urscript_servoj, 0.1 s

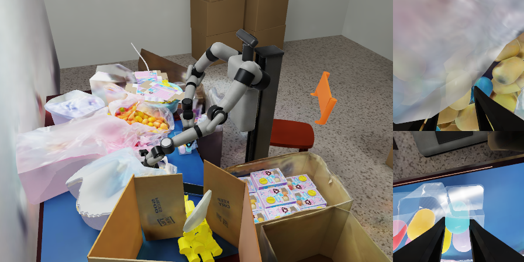R joints -27 42 -65 -114 -61 -13 -76, 310 -32 51, 1 1 -100, 25 97 1, 31. L joints -37 4 -4 -41 -58 -4 -65, 620 179 74, 19 -26 -95, -98 -7 -18, 44. Camera 856 1552 1296, -29 -77 -56, -94 35 0
servoj([-0.4715, 0.7293, -1.1378, -1.9958, -1.0562, -0.2295, -1.3290]) # right
rq_move(167) # right
servoj([-0.6495, 0.0719, -0.0627, -0.7077, -1.0048, -0.0743, -1.1345]) # left
rq_move(131) # left

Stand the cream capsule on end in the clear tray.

rq_move(132) # right
servoj([-0.6446, 0.0644, -0.0384, -0.7113, -1.0297, -0.0868, -1.1423]) # left
rq_move(145) # left
